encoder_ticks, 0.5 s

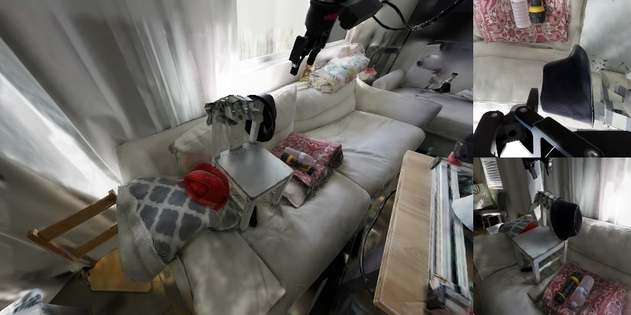R joints -27 -6 23 -133 -9 142 8, 558 -49 605, 24 -14 -96, 11 99 -12, 85. Camera 325 511 757, 52 -52 -68, -74 -67 -6
1746,1984,2313,540,1950,3659,2134,85

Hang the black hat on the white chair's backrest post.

1745,1974,2313,517,1949,3686,2132,85
